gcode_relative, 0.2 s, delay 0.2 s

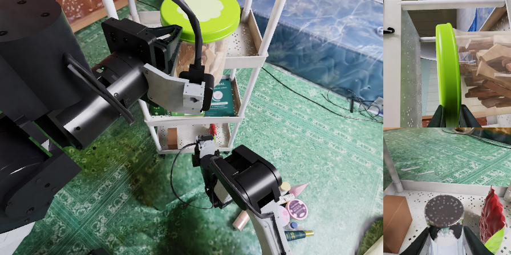R 427 -27 181, 94 21 -25, 22 -98 0, 27. L 315 30 722, 86 -51 -6, -5 4 -100, 15. Camera 54 -1 900, 52 1 -85, 2 -100 -1

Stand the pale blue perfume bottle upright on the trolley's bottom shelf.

T1 G91 G1 X17.0 Y7.9 Z-9.2 A-0.2 B0.1 C-0.9 S0.0
T2 G91 G1 X13.5 Y0.6 Z3.2 A0.5 B0.0 C1.0 S0.0
